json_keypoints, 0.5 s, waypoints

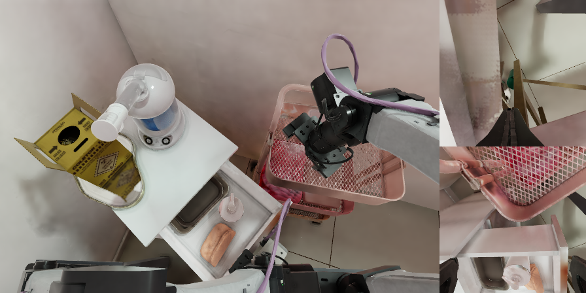R 303 -229 288, 14 9 -99, -75 -64 -17, 89. L 21 -105 147, 0 1 -100, -65 -76 0, 0. Camera 83 -38 812, 40 3 -92, 3 -100 -2
{"right": {"points": [286.3, -240.7, 406.0, 344.1, -194.5, 297.0, 262.5, -264.4, 278.6]}, "left": {"points": [21.3, -105.4, 266.9, 14.1, -112.1, 146.9, 27.2, -97.0, 146.9]}}

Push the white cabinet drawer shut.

{"right": {"points": [286.2, -240.2, 405.5, 344.1, -194.2, 296.2, 262.1, -264.6, 278.1]}, "left": {"points": [32.5, -93.2, 266.4, 32.5, -91.1, 146.0, 45.4, -75.9, 147.9]}}
